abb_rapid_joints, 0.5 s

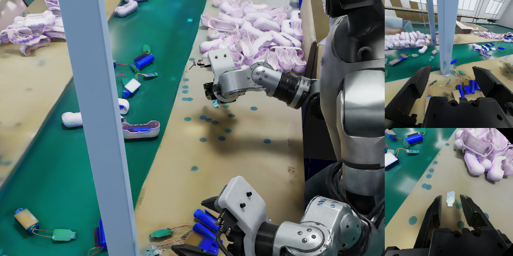R joints -23 5 -7 -15 39 34 -81, 263 -248 36, 31 -71 -64, -91 -41 2, 35. L joints -6 23 67 -37 -4 60 -82, 218 289 168, 90 -33 -27, -32 -94 9, 82. Camera 127 783 721, 15 -78 -60, -98 -19 0
T_ROB_R: MoveAbsJ [-22.8,5.5,-6.8,-14.6,38.9,33.8,-80.7], vmax, fine, tool0;
T_ROB_R: g_MoveTo 35.2;
T_ROB_L: MoveAbsJ [-6.4,23.2,66.5,-36.9,-4.3,59.5,-82.1], vmax, fine, tool0;
T_ROB_L: g_MoveTo 81.8;

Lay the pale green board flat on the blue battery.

T_ROB_R: MoveAbsJ [-26.2,-1.6,1.0,-4.2,46.9,17.0,-88.9], vmax, fine, tool0;
T_ROB_R: g_MoveTo 35.8;
